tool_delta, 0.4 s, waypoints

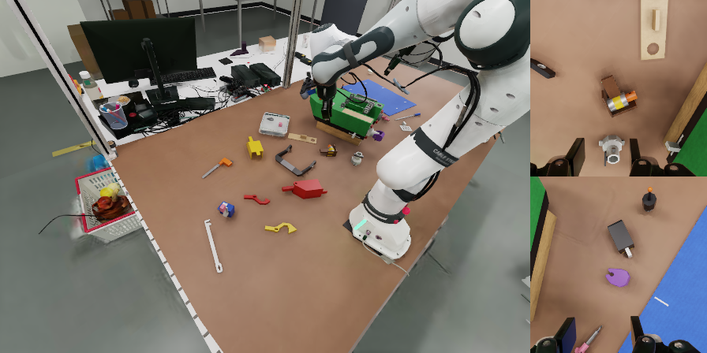R 737 521 1329, -33 95 -1, 40 15 90, 53. L 312 541 853, 32 95 3, 28 -12 95, 43. Camera 752, 5 74 67, 100 -7 0

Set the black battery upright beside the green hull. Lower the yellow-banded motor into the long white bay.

R538529618507527466501 L554482617496473456501
